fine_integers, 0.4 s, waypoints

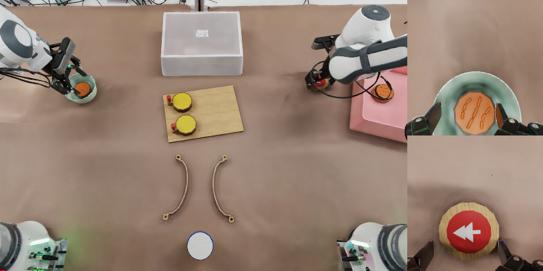R 571 -456 17, 1 1 -100, 22 -97 -1, 84. L 552 448 50, -3 -36 -93, -99 14 -2, 72. Camera 19 -15 867, 37 1 -93, 0 -100 0
57116,-45565,1723,-31108,-3506,-161,8400,55203,44831,5046,18634,-21602,3742,7176

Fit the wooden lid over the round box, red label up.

59128,-45424,809,-31116,-3635,36,8460,54371,45057,7003,18722,-21511,3446,7209
